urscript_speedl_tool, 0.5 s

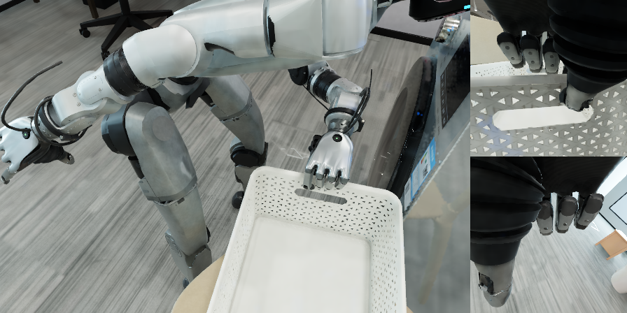R -341 453 396, -5 90 43, 92 -13 37, 86, tips -17 -67 134, -18 -176 117, 3 -97 80, 17 -99 74, 32 -101 70. L 141 514 387, -23 95 -22, -34 -29 -89, 3, tips -4 96 129, -6 111 124, 4 95 83, 18 96 79, 32 99 76. Camera 1094, 0 74 67, 100 0 0

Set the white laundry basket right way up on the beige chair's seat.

speedl(in_tool([0.000, 0.000, 0.000, 0.00, 0.00, 0.00]), a=5) # right
rq_move(0) # right
set_thumb([0.000, 0.000, 0.000]) # right
set_index([0.000, 0.000, 0.000]) # right
set_middle([0.000, 0.000, 0.000]) # right
set_ring([0.000, 0.000, 0.000]) # right
set_little([0.000, 0.000, 0.000]) # right
speedl(in_tool([0.014, 0.002, 0.027, 0.02, 0.00, 0.00]), a=5) # left
rq_move(255) # left
set_thumb([0.000, 0.000, 0.000]) # left
set_index([0.000, 0.000, 0.000]) # left
set_middle([0.000, 0.000, 0.000]) # left
set_ring([0.000, 0.000, 0.000]) # left
set_little([0.000, 0.000, 0.000]) # left
